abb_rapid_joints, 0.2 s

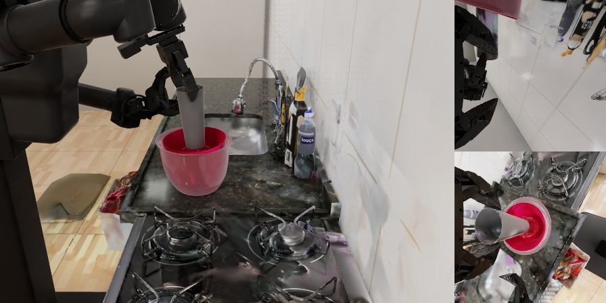R joints -108 -26 94 -120 10 -19 79, 345 45 397, 29 11 -95, -43 90 -3, 76. L joints 38 23 17 -112 125 50 -40, 314 215 399, 71 -45 54, -25 56 79, 95. Camera 457 -1094 747, -1 91 -41, 100 1 0
T_ROB_R: MoveAbsJ [-108.1,-25.7,94.1,-120.3,10.4,-18.9,78.9], vmax, fine, tool0;
T_ROB_R: g_MoveTo 75.6;
T_ROB_L: MoveAbsJ [38.4,22.6,16.6,-112.5,124.9,50.4,-40.0], vmax, fine, tool0;
T_ROB_L: g_MoveTo 94.6;

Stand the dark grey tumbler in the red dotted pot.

T_ROB_R: MoveAbsJ [-107.2,-25.7,95.0,-120.9,11.9,-18.3,78.4], vmax, fine, tool0;
T_ROB_R: g_MoveTo 34.5;
